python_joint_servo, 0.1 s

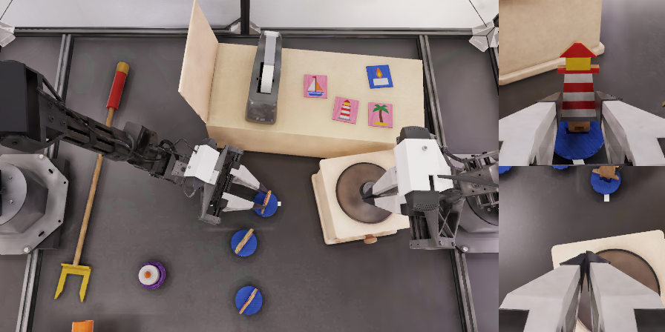R joints 16 -37 40 -13 54 20, -39 -190 251, 0 57 -82, 100 1 1, 0. L joints 12 29 41 34 -59 -11, 2 -28 65, -29 -93 -24, -95 30 0, 24. Camera -161 4 795, 30 -1 -95, 0 -100 1
right.servo_j([0.272, -0.638, 0.702, -0.220, 0.935, 0.349])
right.gripper.move(0.000)
left.servo_j([0.203, 0.502, 0.717, 0.590, -1.023, -0.199])
left.gripper.move(0.024)

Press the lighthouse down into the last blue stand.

left.servo_j([0.201, 0.513, 0.698, 0.588, -1.046, -0.182])
left.gripper.move(0.000)
